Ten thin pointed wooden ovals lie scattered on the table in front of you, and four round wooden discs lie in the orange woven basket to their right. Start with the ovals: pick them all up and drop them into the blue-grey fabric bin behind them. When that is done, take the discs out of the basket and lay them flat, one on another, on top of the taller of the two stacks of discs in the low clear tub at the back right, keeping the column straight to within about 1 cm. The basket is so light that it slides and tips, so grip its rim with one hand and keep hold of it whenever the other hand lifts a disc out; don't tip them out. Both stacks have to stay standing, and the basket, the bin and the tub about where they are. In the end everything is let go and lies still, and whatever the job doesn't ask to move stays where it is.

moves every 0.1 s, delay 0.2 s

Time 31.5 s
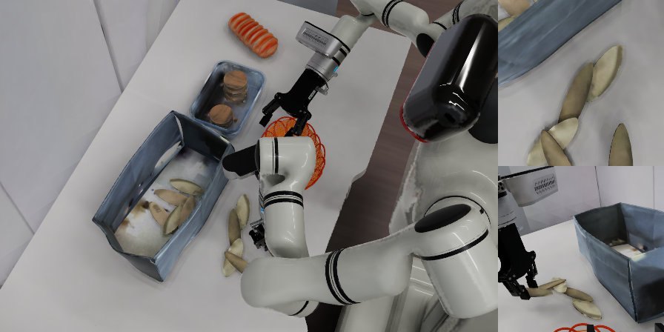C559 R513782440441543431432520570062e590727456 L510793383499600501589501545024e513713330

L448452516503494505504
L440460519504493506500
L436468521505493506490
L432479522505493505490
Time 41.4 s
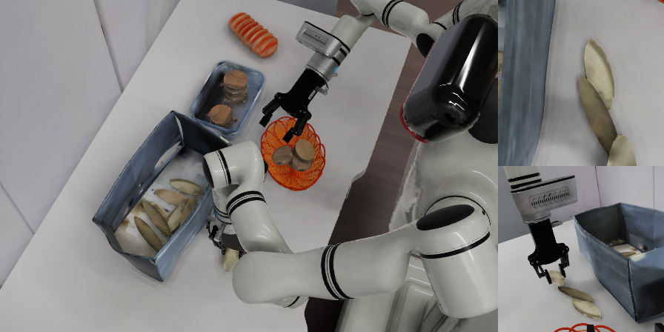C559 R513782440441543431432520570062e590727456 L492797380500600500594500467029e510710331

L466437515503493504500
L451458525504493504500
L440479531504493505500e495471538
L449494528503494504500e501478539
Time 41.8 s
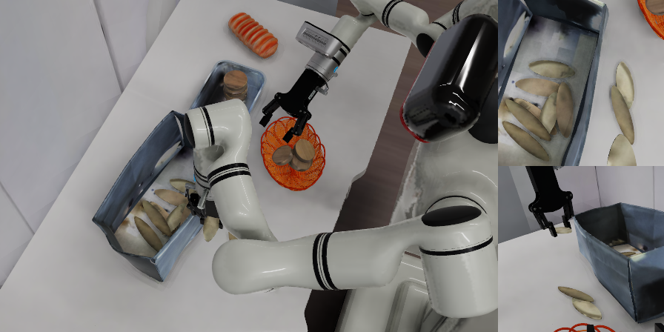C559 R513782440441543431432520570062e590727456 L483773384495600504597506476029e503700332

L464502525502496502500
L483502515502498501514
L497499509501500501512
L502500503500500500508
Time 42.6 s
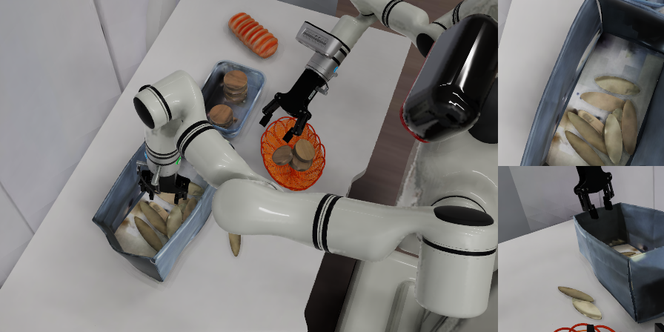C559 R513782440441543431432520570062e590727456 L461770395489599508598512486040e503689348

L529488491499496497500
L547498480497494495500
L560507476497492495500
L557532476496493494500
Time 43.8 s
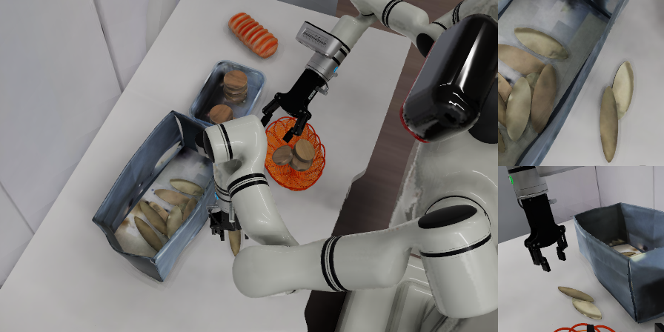C559 R513782440441543431432520570062e590727456 L493788384500600500600500506040e511710335

L500517512
L501527516
L501533518500499500500
L501530513
L502524508
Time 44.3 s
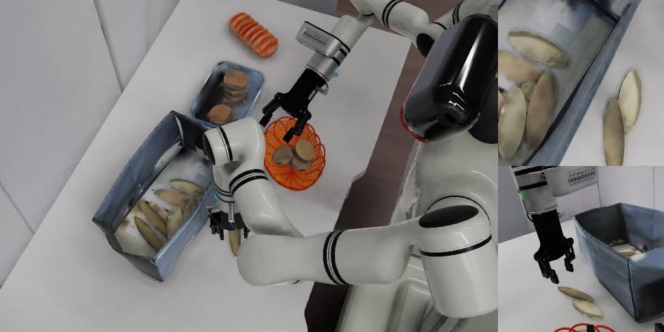C559 R513782440441543431432520570062e590727456 L493797388500600500600500507040e513711339

L501514503
L501507502e497496501
L500502502500501500476e494495499
L500501501501500500476
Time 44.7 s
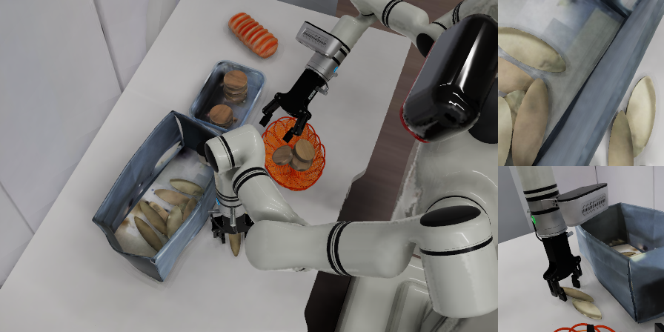C559 R513782440441543431432520570062e590727456 L493806390500600500600500507040e515712344

L502500501501500500486
L500500500500500500494
L500500499500500500494
L500500499500500500494
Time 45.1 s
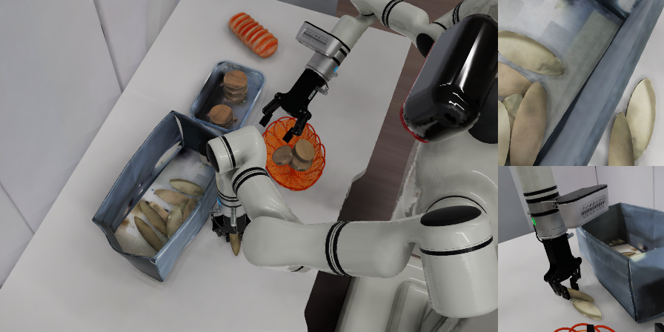C559 R513782440441543431432520570062e590727456 L493806391500600501600500507023e514711343

L499484499500500500504
L499468499
L496447501502501502500
L495432500503503504500
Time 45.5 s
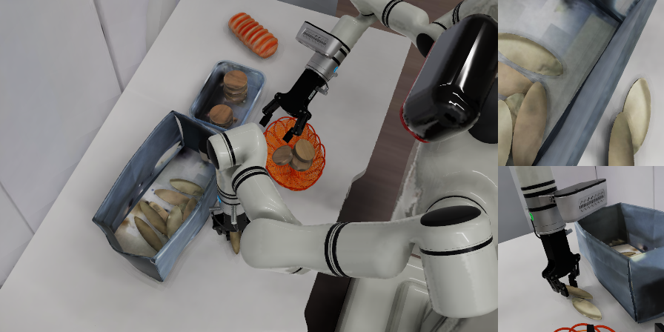C559 R513782440441543431432520570062e590727456 L493802391500600501600500507023e513710342

L483432505503504505500
L472437509502503505500
L454459521503503505500
L440481529504503505500
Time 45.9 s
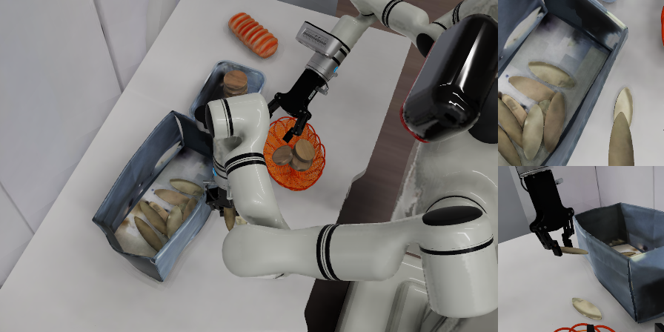C559 R513782440441543431432520570062e590727456 L489776393495600505600505503023e507702339

L448494526503501505500
L461499523503502504500
L482502514502502501523
L497500507501500500523
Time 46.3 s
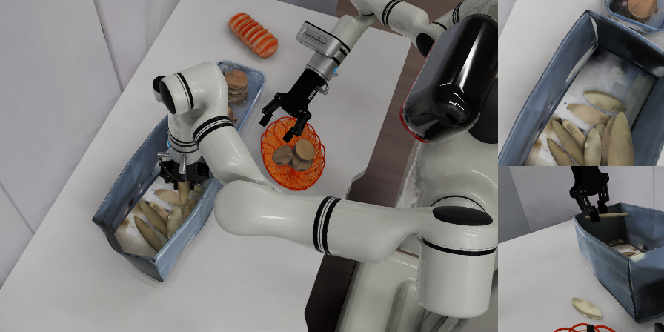C559 R513782440441543431432520570062e590727456 L468770401489599509599511499023e504691348

L503500504500500500515
L502500502
hold
hold
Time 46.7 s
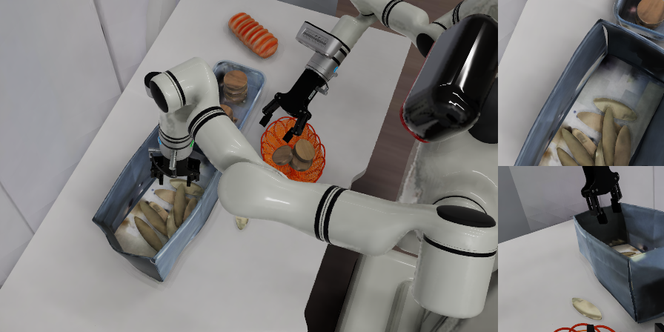C559 R513782440441543431432520570062e590727456 L465770404488599510599512499045e505688352

L516494497499501499500
L531488494498502498500
L549496486496504496500
L561504481495504495500
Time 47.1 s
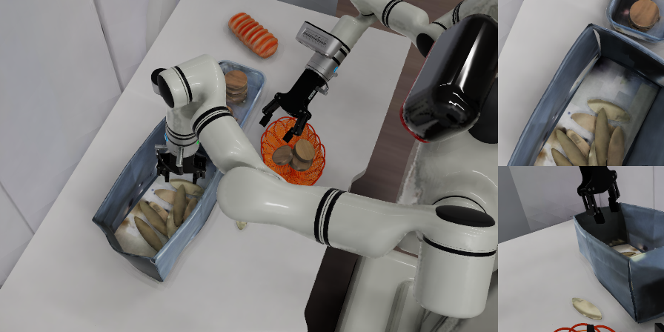C559 R513782440441543431432520570062e590727456 L470768404489599509599511498045e505690350

L556529483495505494500
L544551487495505494500
L527551493496503495500
L515542498498503496500
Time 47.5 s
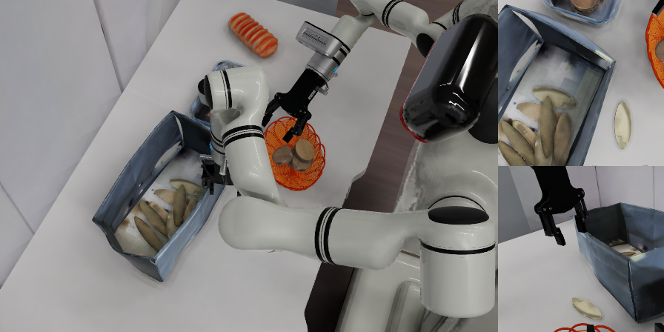C559 R513782440441543431432520570062e590727456 L491774398495600503599505491045e506698345

L505522499
L504506500
hold
hold
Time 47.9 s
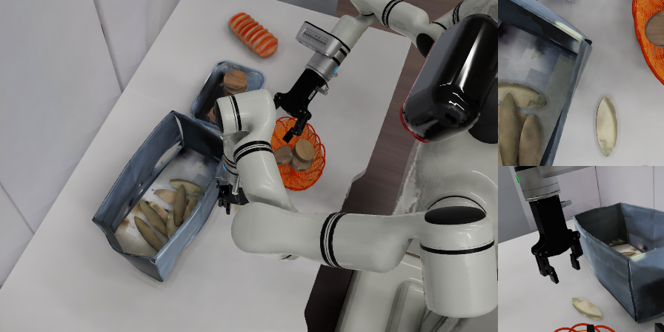C559 R513782440441543431432520570062e590727456 L497788397500600500599500488045e510705346

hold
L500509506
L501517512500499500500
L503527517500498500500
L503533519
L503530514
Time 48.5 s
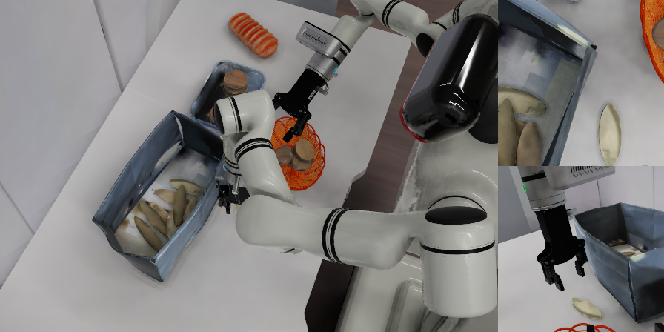C559 R513782440441543431432520570062e590727456 L496792399500600500599500489045e512705348

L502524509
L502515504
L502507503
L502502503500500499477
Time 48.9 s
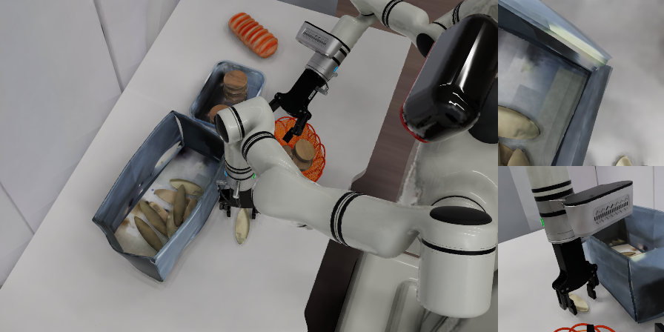C559 R513782440441543431432520570062e590727456 L496805404499600500600501490045e518705358

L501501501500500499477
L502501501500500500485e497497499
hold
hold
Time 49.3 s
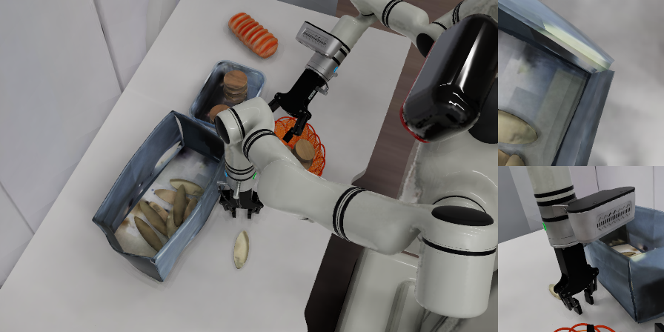C559 R513782440441543431432520570062e590727456 L497806404500600500599500490024e519704360

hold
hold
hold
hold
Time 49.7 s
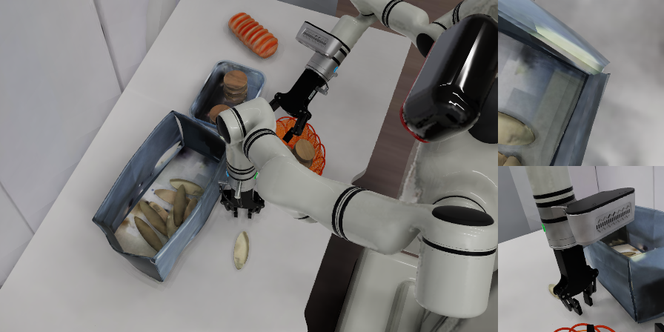C559 R513782440441543431432520570062e590727456 L497806404500600500599500490022e519703360

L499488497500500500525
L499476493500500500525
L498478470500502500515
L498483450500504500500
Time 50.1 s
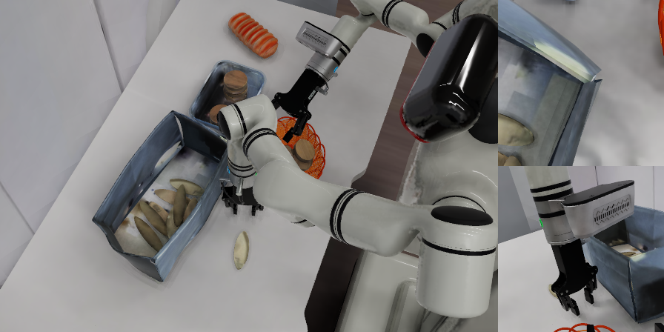C559 R513782440441543431432520570062e590727456 L498802405500600501599500490037e516704356

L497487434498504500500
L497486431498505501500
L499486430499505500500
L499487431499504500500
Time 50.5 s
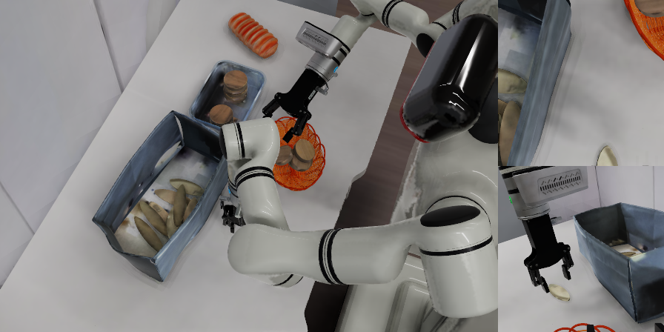C559 R513782440441543431432520570062e590727456 L499794387500600501598500482046e509707334

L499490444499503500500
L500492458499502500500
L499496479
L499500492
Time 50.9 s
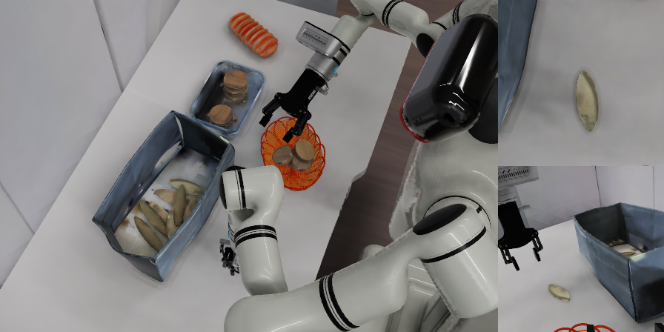C559 R513782440441543431432520570062e590727456 L500789363500600501597500475046e508706312

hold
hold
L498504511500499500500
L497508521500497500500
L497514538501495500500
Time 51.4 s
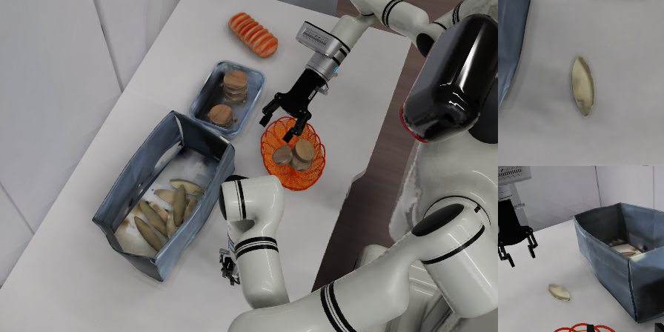C559 R513782440441543431432520570062e590727456 L500788359500600500597500474046e509705307

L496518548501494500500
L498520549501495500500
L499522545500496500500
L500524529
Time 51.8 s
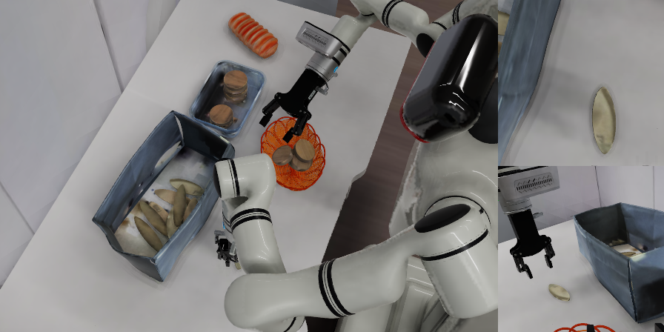C559 R513782440441543431432520570062e590727456 L497795374500600500599500484046e508708322

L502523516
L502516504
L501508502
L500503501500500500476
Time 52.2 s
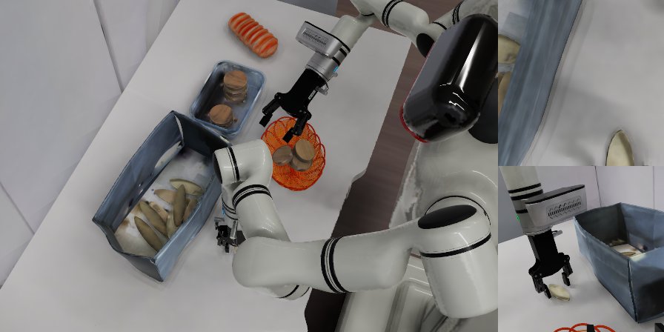C559 R513782440441543431432520570062e590727456 L496804384500600500599500487046e511710334

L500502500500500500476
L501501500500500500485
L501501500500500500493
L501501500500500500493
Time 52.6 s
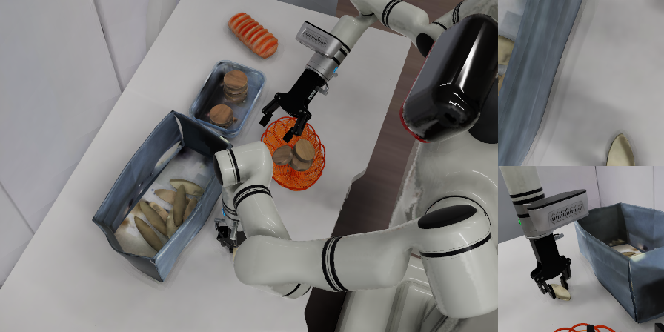C559 R513782440441543431432520570062e590727456 L496806384500600500599500487029e511711335

L501501500500500500493
L501488500
L500476500
L493457502501496502490
L488443504503493504490
L481439506503493504504
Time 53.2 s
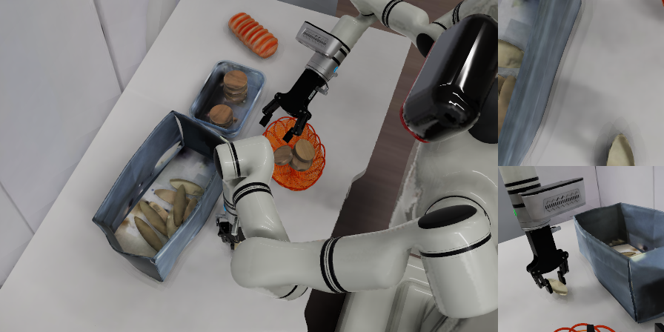C559 R513782440441543431432520570062e590727456 L497799384500600501599500489029e509709333

L477441505502492504500
L464451513503492504490
L453463519503492504490e492477519
L445481523504491504504e497481526
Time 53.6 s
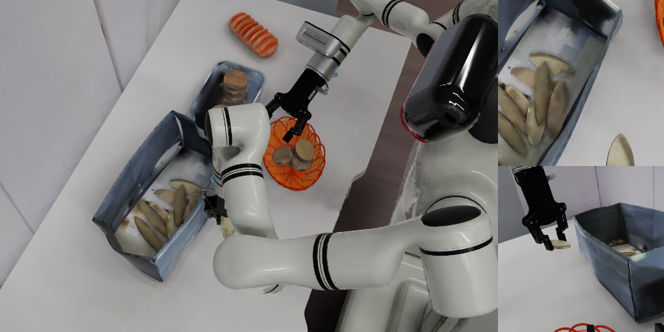C559 R513782440441543431432520570062e590727456 L489775387495600505600505501029e503700333

L446497525504492504500
L458503520503493503490
L469502518502496502490
L486502511501498501518
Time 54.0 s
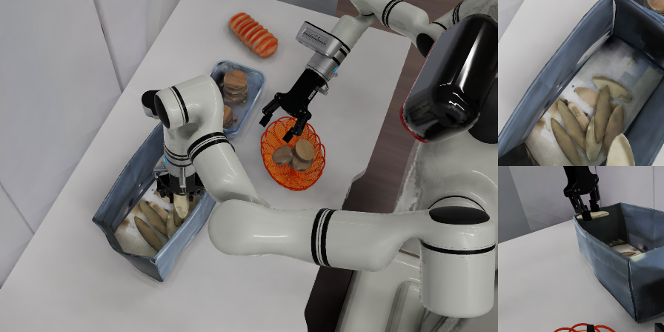C559 R513782440441543431432520570062e590727456 L466769395489599509599510514029e502691342

L498500507501499501518
L502501503500501500513
hold
hold
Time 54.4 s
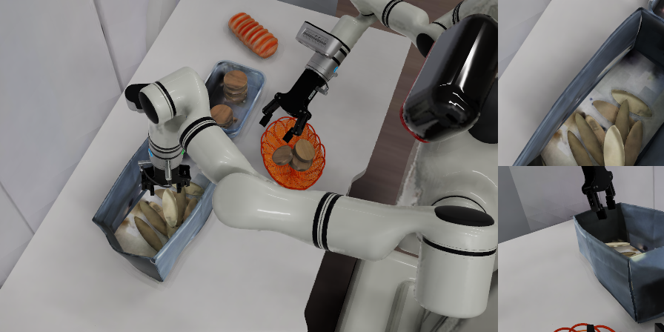C559 R513782440441543431432520570062e590727456 L461770399487599510598511517044e503688348

hold
hold
hold
hold
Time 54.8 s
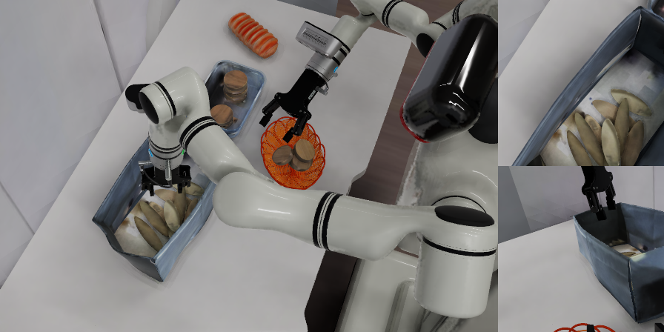C559 R513782440441543431432520570062e590727456 L461770399487599510598511516046e503688348

R509501505511500491500 L511497502502512500478
R518502511521500481500 L523495504503524500479
R525503512528499477500 L532499502503531501487
R529505515531499473500 L536501502503535502500
R528503516532500473500e491495509 L538505503504535503500
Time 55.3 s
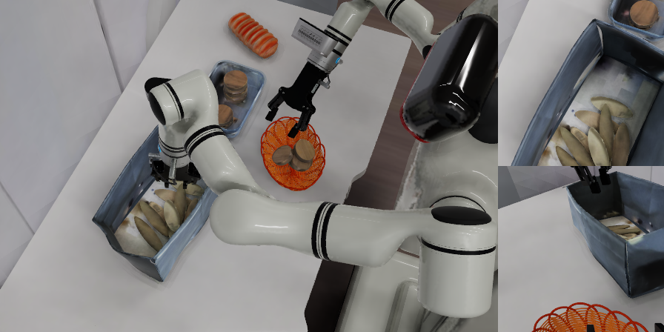C559 R518782444451566443436517575062e592729452 L467768402489598516599512491026e502691343

R527501518533499473500e480489516 L537507503505535504500
R524500521530498476500 L537512504506536505500
R519498519527498479500 L536514504506535506500
R509498509515499489500 L535517504507534507500e512524480
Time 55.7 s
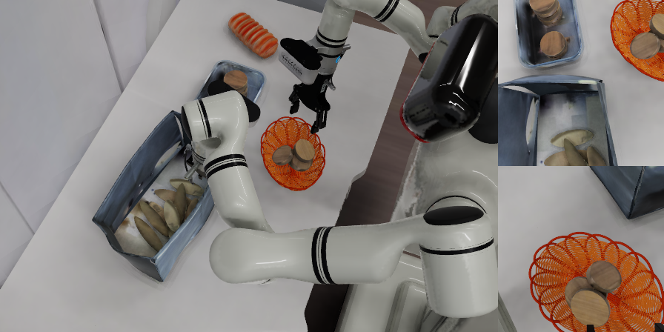C559 R530784450486597482441507580062e588728454 L483770404495596527578521441025e503698333

R500497501504499498500e496493513 L534519505508534508500e514524481
Re503493518 L534523504508534509500
R499499504 L533523505508533510500
R499499502 L527521504508528509500
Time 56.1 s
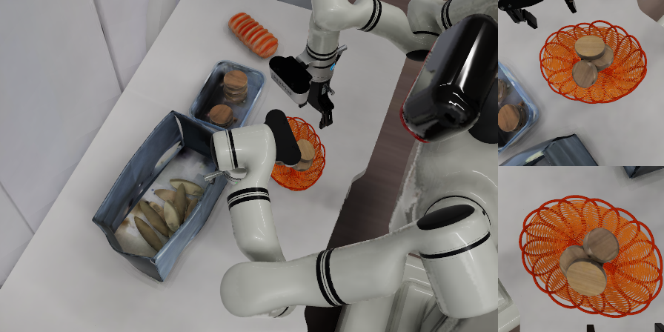C559 R534784453501600500441501580062e580724455 L498777407500592538532536413025e507707324

L523519504507524508500
Re501494511 L512511501504512504500
Re501494511 L504503500
R498499503
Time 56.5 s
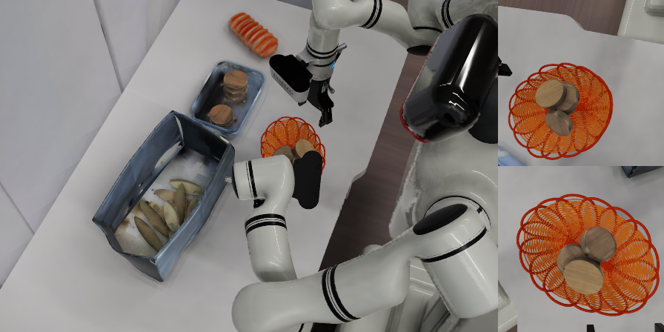C559 R534784453500600500440500580062e581723458 L508785409505588546491547412025e511711319

hold
hold
hold
hold
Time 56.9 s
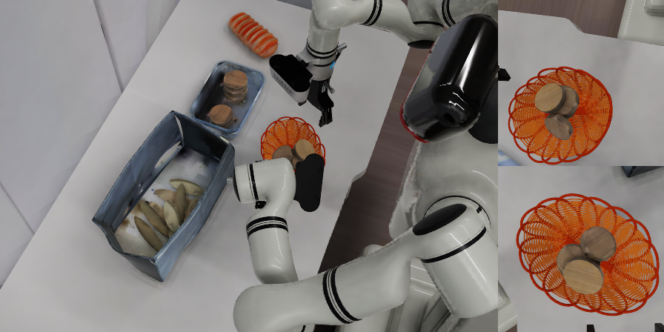C559 R534783453500600500440500580062e580722460 L508785409505588547490547412025e512712318

R495498491498513498500 L511504501
R490496482495527496500 L522508503
R483494471494537494500 L534515507
R481494465494545491500e467488484 L538519509
R482493466495538491500e471485490 L528521512
R484493474496531492500 L514521514
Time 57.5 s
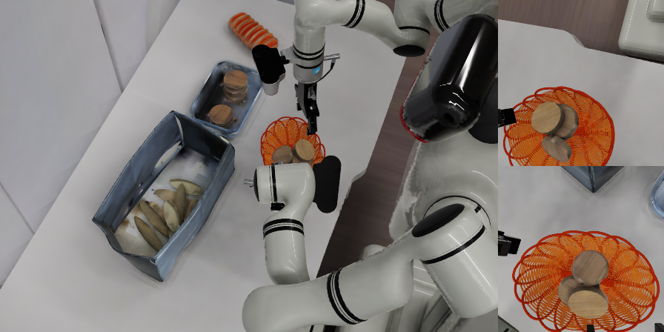C559 R530782448505600494476507597062e574721455 L516789410505588547491547412025e515715319

R491496485498516496500 L505518510
R497499494 L504513508
Re501495511 L502507504500500500494
Re501494515 L501502502500500500494
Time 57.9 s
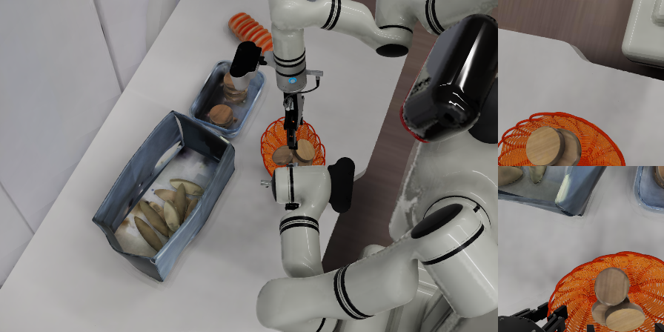C559 R525780437511598485522513597062e564717451 L523797415505588547491547412025e520720323

R499499503 L501500501500501500488e492494502
R500500502 L500500500500501501489e491493502
L498500500500500501491
Re501495510 L499500500500500501494
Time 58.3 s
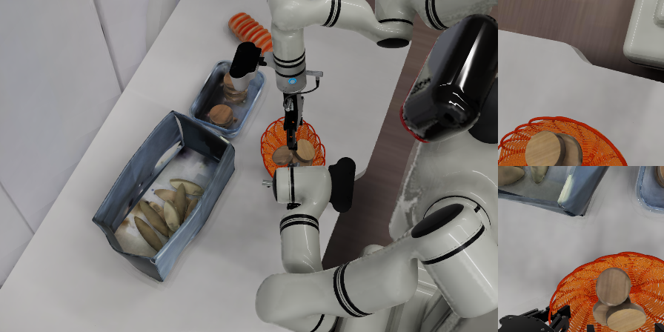C559 R524780437511598485521513597062e564715455 L524799416506588547491548413013e519720324

Re501495510 L500500500500500500495
R499499502 L500501500500500500495
R500500501 L500501500499500500495
L500501500499500500504
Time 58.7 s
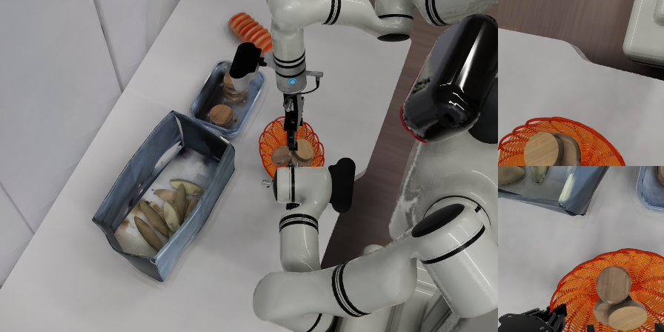C559 R524780437511598485521513597062e565714457 L524799416505588547491548413006e518719324

hold
hold
hold
R493509501
